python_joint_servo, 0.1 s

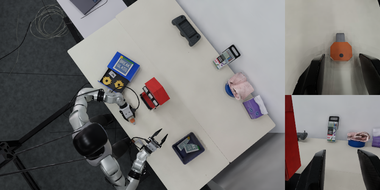R joints 3 -54 9 -33 44 -7 -20, 314 -176 201, 97 20 15, 20 -98 1, 34. L joints -38 44 -46 -8 -17 22 -53, 218 5 22, -10 -76 -64, -99 11 3, 39. Camera 229 -99 1504, 9 12 -99, 80 -60 0
right.servo_j([0.048, -0.945, 0.159, -0.584, 0.773, -0.120, -0.350])
right.gripper.move(0.034)
left.servo_j([-0.670, 0.773, -0.803, -0.133, -0.304, 0.380, -0.929])
left.gripper.move(0.039)

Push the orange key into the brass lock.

right.gripper.move(0.033)
left.servo_j([-0.669, 0.755, -0.815, -0.124, -0.292, 0.384, -0.914])
left.gripper.move(0.040)
